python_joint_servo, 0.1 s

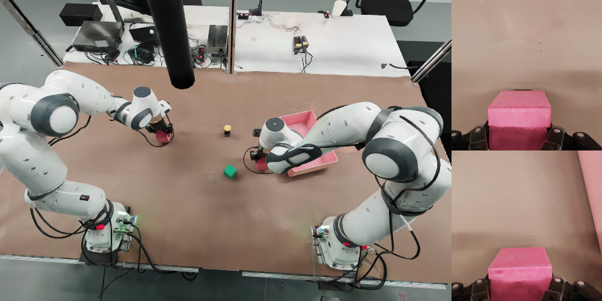R joints 27 12 17 -144 -12 156 53, 320 -187 59, 2 0 -100, 7 -100 0, 54. L joints -6 14 -14 -142 10 157 -31, 445 354 54, 1 0 -100, 4 -100 0, 54. Camera -174 -23 1133, 45 2 -89, 6 -100 1
right.servo_j([0.471, 0.208, 0.304, -2.508, -0.209, 2.723, 0.922])
right.gripper.move(0.054)
left.servo_j([-0.112, 0.247, -0.251, -2.480, 0.168, 2.746, -0.549])
left.gripper.move(0.054)

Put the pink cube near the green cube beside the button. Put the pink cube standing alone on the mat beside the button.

right.servo_j([0.436, 0.244, 0.316, -2.372, -0.164, 2.608, 0.854])
right.gripper.move(0.014)
left.servo_j([-0.160, 0.237, -0.293, -2.390, 0.131, 2.627, -0.601])
left.gripper.move(0.015)
